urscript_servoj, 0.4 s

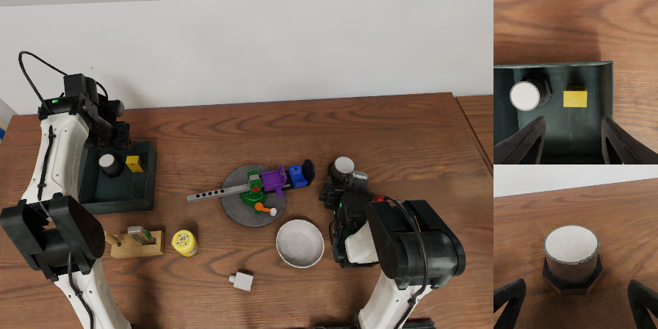R joints -1 113 21 71 16 6, 395 -306 58, 89 -30 -35, -32 -95 1, 87. L joints 9 130 123 -65 3 10, 510 320 155, 32 -1 -95, -3 -100 0, 49. Camera 55 -3 819, 48 -3 -88, -6 -100 -1
servoj([-0.0206, 1.9787, 0.3749, 1.2316, 0.2824, 0.1032]) # right
rq_move(10) # right
servoj([0.1614, 2.2605, 2.1506, -1.1379, 0.0593, 0.1753]) # left
rq_move(118) # left

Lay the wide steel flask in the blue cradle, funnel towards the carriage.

servoj([-0.0325, 2.0192, 0.3578, 1.2959, 0.2404, 0.0904]) # right
rq_move(6) # right
